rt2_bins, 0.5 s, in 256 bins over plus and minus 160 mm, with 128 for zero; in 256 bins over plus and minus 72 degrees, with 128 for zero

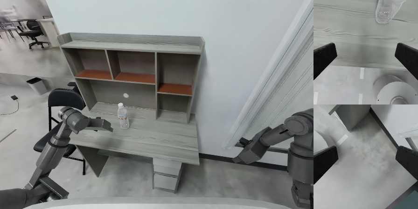R 401 -424 498, 25 2 -97, 61 -78 14, 94. L 579 335 468, 46 -9 -88, -10 -99 6, 94. Base. Camera 58 2 1096, 78 0 -63, 0 -100 0

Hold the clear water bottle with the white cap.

0 128 128 128 128 128 128 0 164 93 119 120 74 120 3 128 128 128
